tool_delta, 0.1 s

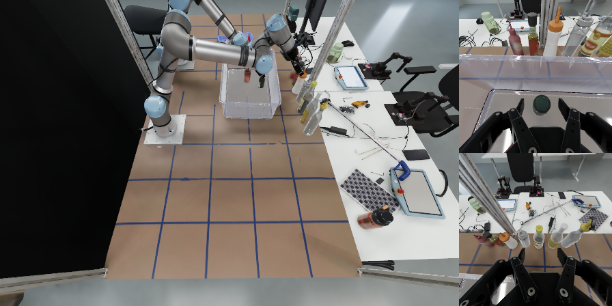R 388 663 904, 64 77 0, 1 0 -100, 75. L 237 874 1160, 62 79 0, 0 0 -100, 75. Camera 995, -1 87 49, 100 1 0

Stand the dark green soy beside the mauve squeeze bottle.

R500500500500500500501 L501500503500500500500
